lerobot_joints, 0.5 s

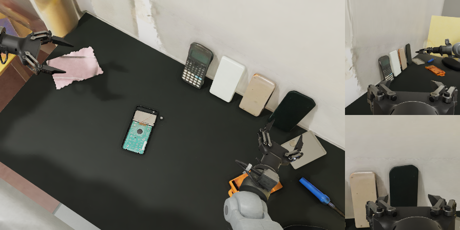R joints -7 27 -77 89 83 37 30, 617 -358 129, 96 0 -27, -1 -100 -5, 89. L joints 52 -8 8 -92 -65 -16 51, 423 257 253, 39 -88 -28, -90 -43 9, 89. Camera 139 -261 1117, 32 20 -93, 53 -85 0
{"right_j1.pos": -7.1, "right_j2.pos": 27.3, "right_j3.pos": -77.3, "right_j4.pos": 88.6, "right_j5.pos": 82.7, "right_j6.pos": 37.0, "right_j7.pos": 30.4, "right_grip.pos": 100, "left_j1.pos": 52.1, "left_j2.pos": -8.4, "left_j3.pos": 8.2, "left_j4.pos": -91.8, "left_j5.pos": -65.0, "left_j6.pos": -15.9, "left_j7.pos": 50.7, "left_grip.pos": 99}

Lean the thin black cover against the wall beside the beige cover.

{"right_j1.pos": -2.9, "right_j2.pos": 8.2, "right_j3.pos": -77.3, "right_j4.pos": 104.2, "right_j5.pos": 81.2, "right_j6.pos": 33.0, "right_j7.pos": 26.7, "right_grip.pos": 100, "left_j1.pos": 52.1, "left_j2.pos": -8.4, "left_j3.pos": 8.2, "left_j4.pos": -91.8, "left_j5.pos": -65.0, "left_j6.pos": -15.9, "left_j7.pos": 50.7, "left_grip.pos": 100}
